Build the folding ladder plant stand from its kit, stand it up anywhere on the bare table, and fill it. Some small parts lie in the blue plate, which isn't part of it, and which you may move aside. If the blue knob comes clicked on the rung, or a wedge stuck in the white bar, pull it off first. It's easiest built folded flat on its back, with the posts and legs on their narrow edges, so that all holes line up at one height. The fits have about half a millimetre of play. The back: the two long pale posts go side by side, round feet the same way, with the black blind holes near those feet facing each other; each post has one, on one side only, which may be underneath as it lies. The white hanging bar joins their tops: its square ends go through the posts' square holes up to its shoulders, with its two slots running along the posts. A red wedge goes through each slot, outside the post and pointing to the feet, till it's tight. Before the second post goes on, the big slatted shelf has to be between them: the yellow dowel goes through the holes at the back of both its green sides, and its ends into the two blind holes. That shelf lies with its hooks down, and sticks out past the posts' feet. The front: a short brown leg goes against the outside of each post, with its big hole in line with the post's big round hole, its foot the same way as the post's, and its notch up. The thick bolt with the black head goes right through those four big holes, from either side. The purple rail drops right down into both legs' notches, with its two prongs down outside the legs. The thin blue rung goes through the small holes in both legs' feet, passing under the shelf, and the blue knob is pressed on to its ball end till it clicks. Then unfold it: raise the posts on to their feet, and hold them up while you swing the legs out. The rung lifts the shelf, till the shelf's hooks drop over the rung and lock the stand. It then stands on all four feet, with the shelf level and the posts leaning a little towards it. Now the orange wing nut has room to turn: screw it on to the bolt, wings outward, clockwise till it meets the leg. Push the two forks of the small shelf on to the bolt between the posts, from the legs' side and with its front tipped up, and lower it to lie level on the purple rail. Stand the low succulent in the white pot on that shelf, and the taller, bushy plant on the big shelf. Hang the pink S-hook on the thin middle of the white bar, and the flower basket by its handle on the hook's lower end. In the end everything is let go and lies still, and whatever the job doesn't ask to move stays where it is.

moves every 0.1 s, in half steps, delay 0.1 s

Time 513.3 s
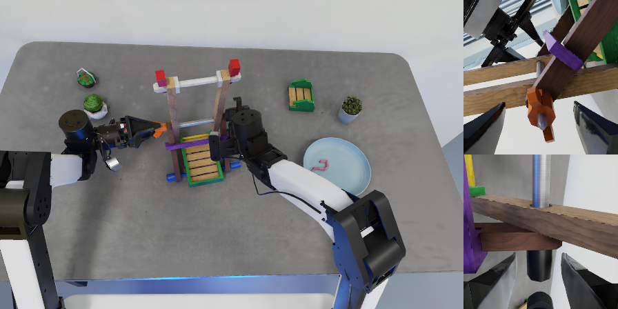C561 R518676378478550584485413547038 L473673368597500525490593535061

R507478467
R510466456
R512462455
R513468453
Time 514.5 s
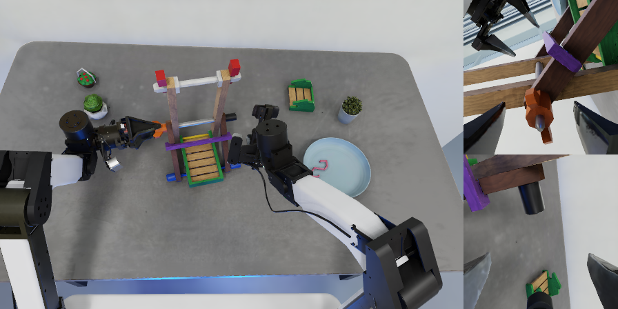C561 R531672370483548586513414550084 L473673368597500525491593535061

R543526533497526541500
R544528532497526541500
R544526532497526541500
R544526532495526540500
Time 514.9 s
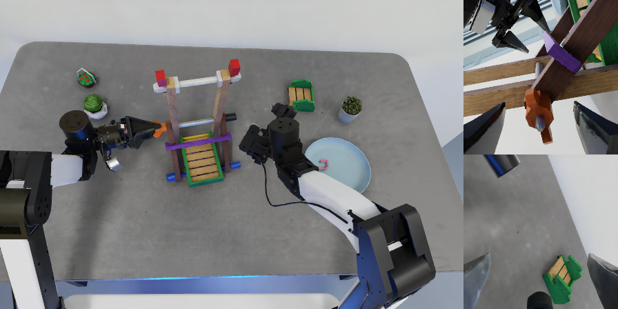C561 R540677376488547588540422547085 L473673368597500525491593535061

R544528532495526540500
R544526534498526540500
R544524534498526540500
R544524534498526540500
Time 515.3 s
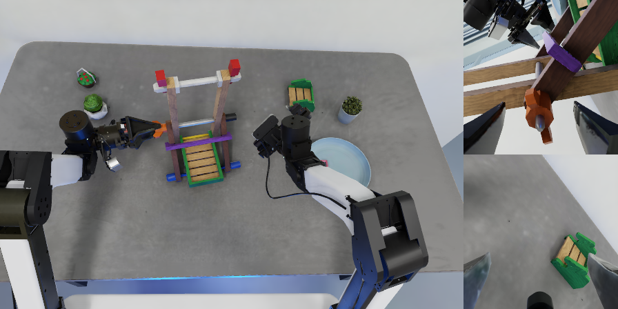C561 R549683382492547588565435540085 L473673368597500525491593535061

R546524533498526540500
R546526533496526539500
R546526533495526540500
R544526534495526540500
